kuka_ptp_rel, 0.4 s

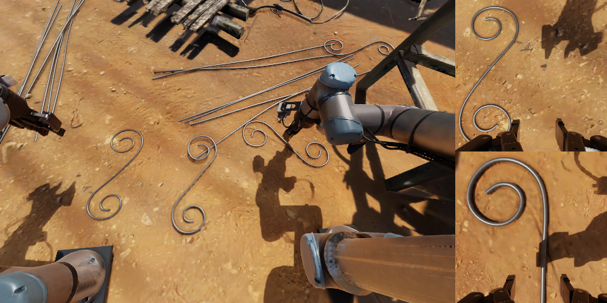R joints 86 -84 130 -135 -90 -38, 426 -320 55, 1 0 -100, -56 83 0, 55. L joints 82 -95 122 -116 -90 -1, 423 493 175, 0 0 -100, 11 99 0, 45. Camera 117 -8 673, 38 -7 -92, -8 -100 4

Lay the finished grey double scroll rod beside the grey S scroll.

R: PTP_REL {A1 0.37, A2 1.03, A3 0.97, A4 -2.01, A5 0.00, A6 0.40}
R: GRIP(55.3)
L: GRIP(44.9)
